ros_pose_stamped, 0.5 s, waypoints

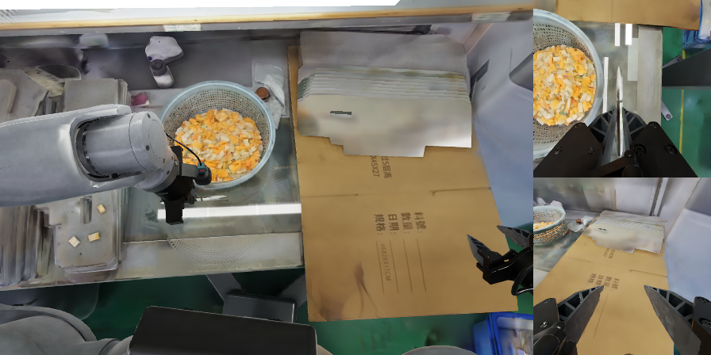R 254 -407 170, 66 26 -71, 38 -93 1, 59. L 273 148 134, 2 -18 -98, -98 -19 2, 7. Camera 95 -22 824, 33 4 -94, 11 -99 0
right_pose: {position: {x: 0.2545, y: -0.4067, z: 0.1704}, orientation: {x: -0.907, y: -0.178, z: -0.376, w: 0.071}}
right_gripper: {position: 0.0594}
left_pose: {position: {x: 0.2733, y: 0.1480, z: 0.1339}, orientation: {x: 0.769, y: -0.632, z: 0.064, w: 0.064}}
left_gripper: {position: 0.0072}

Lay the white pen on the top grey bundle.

right_pose: {position: {x: 0.2545, y: -0.4068, z: 0.1706}, orientation: {x: -0.907, y: -0.178, z: -0.375, w: 0.070}}
right_gripper: {position: 0.0600}
left_pose: {position: {x: 0.3359, y: 0.2721, z: 0.1637}, orientation: {x: 0.960, y: -0.265, z: 0.083, w: 0.022}}
left_gripper: {position: 0.0000}
